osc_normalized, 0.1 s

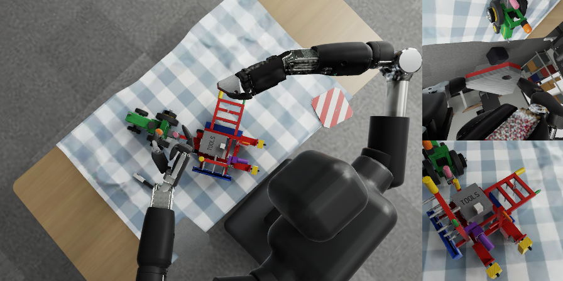R 414 -95 304, 58 53 -62, -36 85 39, 61, tips 15 7 146, -2 90 141, -2 40 81, -17 39 79, -33 39 78. L 444 115 295, 87 -46 -18, -48 -87 -9, 66, tips 8 8 147, 23 95 138, 14 40 79, 28 40 75, 44 41 72. Camera 292 112 1104, 7 -7 -99, -70 -72 0

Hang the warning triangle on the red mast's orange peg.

[0.000, 0.000, 0.000, 0.000, 0.000, 0.000, 0.06, 0.000, 0.000, 0.000, 0.000, 0.000, 0.000, 0.000, 0.000, 0.000, 0.000, 0.000, 0.000, 0.000, 0.000, 0.000, 0.007, -0.070, 0.015, 0.028, -0.073, -0.073, -0.55, 0.000, 0.000, 0.000, 0.001, 0.007, 0.000, 0.000, 0.000, 0.000, 0.000, 0.000, 0.000, 0.000, 0.000, 0.000]
